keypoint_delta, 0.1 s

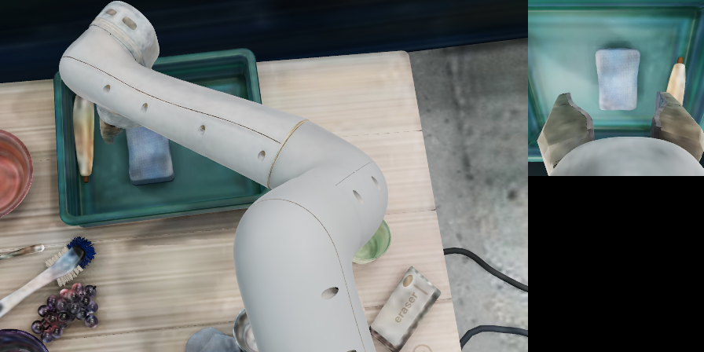R -184 1223 537, 1 100 0, -99 1 -13, 89. Camera 1316, 0 93 35, 100 0 0

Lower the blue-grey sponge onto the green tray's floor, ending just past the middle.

R520453493503501502494500501
